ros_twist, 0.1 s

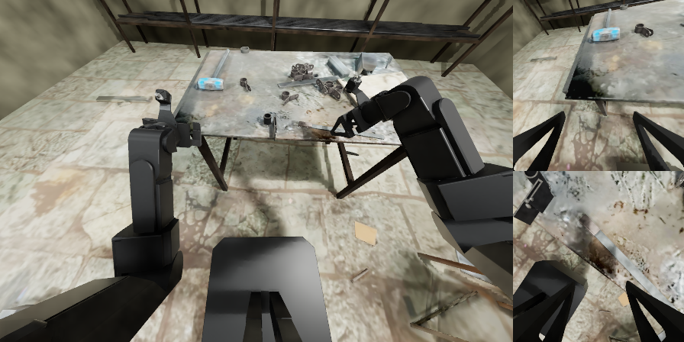R 573 -253 77, 39 25 -89, 54 -84 0, 76. L 569 269 87, 83 8 -56, 0 -99 -15, 99. Base. Camera 218 28 420, 49 1 -87, -1 -100 -1

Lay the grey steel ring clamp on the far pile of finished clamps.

right_twist: {linear: {x: 0.000, y: 0.000, z: 0.000}, angular: {x: 0.00, y: 0.00, z: 0.00}}
right_gripper: {position: 0.076}
left_twist: {linear: {x: 0.000, y: 0.000, z: 0.000}, angular: {x: 0.00, y: 0.00, z: 0.00}}
left_gripper: {position: 0.099}
cmd_vel: {linear: {x: 0.048, y: -0.002}, angular: {z: 0.04}}
